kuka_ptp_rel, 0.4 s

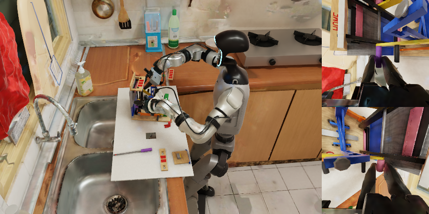R joints -86 -50 74 1 14 41 40, 414 -68 117, 64 28 -72, 74 4 67, 16. L joints -42 48 -35 -10 15 22 -33, 405 78 116, 77 -47 -43, -50 -3 -87, 12. Camera 143 1033 919, 12 -76 -64, -99 -16 0

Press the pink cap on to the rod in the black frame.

R: PTP_REL {A1 -0.05, A2 -0.01, A3 0.01, A4 -0.27, A5 -0.01, A6 0.67, A7 0.12}
R: GRIP(0.0)
L: PTP_REL {A1 -0.01, A2 0.01, A3 0.04, A4 -0.12, A5 0.05, A6 0.05, A7 -0.03}
L: GRIP(0.0)
